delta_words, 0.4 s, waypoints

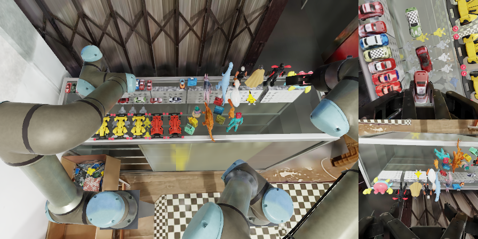R 415 596 400, -1 88 48, -100 1 -3, 87. L -345 978 578, 0 100 0, -22 0 -98, 28. Camera 1033, 1 92 40, 100 -1 0

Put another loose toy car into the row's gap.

L right 75 away 41 cw 28 close 2
